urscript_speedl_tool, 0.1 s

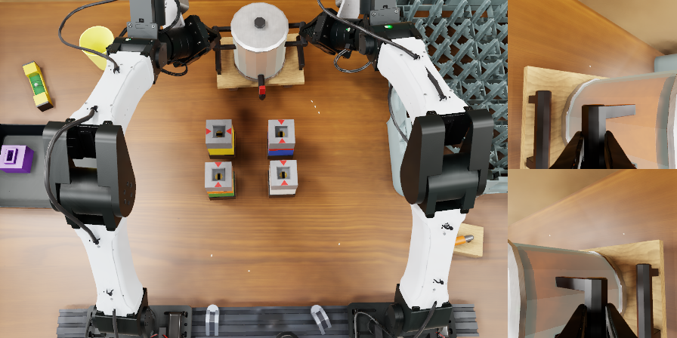R 104 763 541, -64 61 47, 70 71 5, 14. L -90 764 529, 58 61 54, 70 -71 4, 14. Camera 898, -1 95 30, 100 1 0

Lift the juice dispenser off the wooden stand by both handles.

speedl(in_tool([0.035, -0.054, -0.040, 0.04, 0.06, -0.04]), a=5) # right
rq_move(255) # right
speedl(in_tool([0.037, 0.054, -0.041, -0.04, 0.03, 0.06]), a=5) # left
rq_move(255) # left
